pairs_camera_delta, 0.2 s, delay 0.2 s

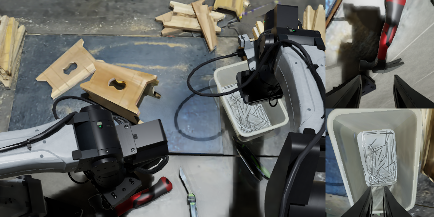R 202 -28 793, -1 28 96, 97 -23 8, 18. L -93 158 711, 0 51 86, 65 65 -39, 45. Camera 832, 0 -38 -92

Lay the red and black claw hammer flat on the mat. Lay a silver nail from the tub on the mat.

R: position x=-2 y=-1 z=+0 rotation rx=+0.4 ry=-0.5 rz=-0.1 grip=-1 | L: position x=+7 y=+9 z=+2 rotation rx=+6.0 ry=+3.4 rz=+4.6 grip=-1
